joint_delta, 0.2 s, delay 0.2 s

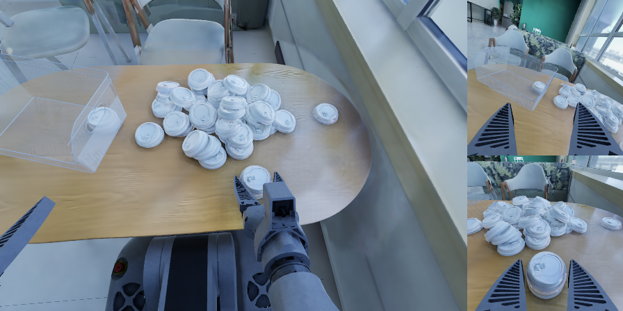R joints -104 -14 -9 -150 23 -56 -26, 453 -169 55, 83 3 -56, 4 -100 1, 88. L joints 141 -16 -8 -168 -17 32 -11, 358 250 186, 93 -2 -35, 10 -94 32, 119. Camera 254 -87 545, 48 -5 -88, -6 -100 3

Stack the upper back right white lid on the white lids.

R536522541458532411503503
